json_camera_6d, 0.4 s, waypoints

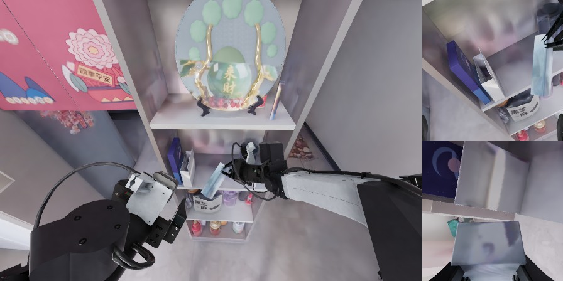R 52 114 549, -77 6 64, 58 48 66, 34. L -109 118 336, 21 -29 93, 88 47 -6, 96. Camera 630, -3 -74 -67
{"right": {"position": [0.052, 0.114, 0.549], "rotation": [0.265, -0.874, 0.408, 0.580, 0.483, 0.656], "gripper": 0.034}, "left": {"position": [-0.109, 0.118, 0.336], "rotation": [0.423, -0.836, -0.351, 0.881, 0.469, -0.055], "gripper": 0.096}}

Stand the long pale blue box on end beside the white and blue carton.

{"right": {"position": [0.010, 0.133, 0.551], "rotation": [-0.113, -0.992, 0.053, 0.523, -0.014, 0.852], "gripper": 0.024}, "left": {"position": [-0.168, 0.076, 0.363], "rotation": [0.067, -0.985, -0.156, 0.994, 0.081, -0.079], "gripper": 0.098}}
